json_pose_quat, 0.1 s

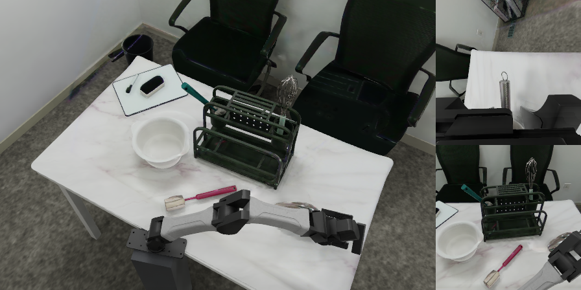R 177 -555 46, 59 -39 -70, -77 -2 -64, 60. Camera -473 -314 1302, 58 12 -81, 21 -98 0
{"arm": {"position": [0.177, -0.555, 0.046], "rotation": [0.100, -0.609, 0.693, -0.372], "gripper": 0.060}}

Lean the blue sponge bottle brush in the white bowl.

{"arm": {"position": [0.162, -0.545, 0.067], "rotation": [0.096, -0.611, 0.690, -0.375]}}
